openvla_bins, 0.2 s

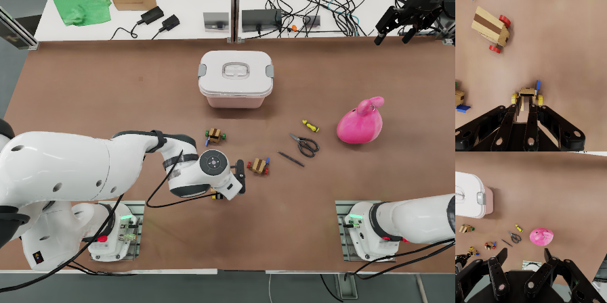R 502 -334 638, 0 44 90, 99 -10 5, 84. L -33 139 856, 2 31 95, 3 95 -31, 18. Camera 932, -1 -32 -95

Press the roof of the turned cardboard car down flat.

128 128 128 128 128 128 255 128 130 134 128 128 128 55
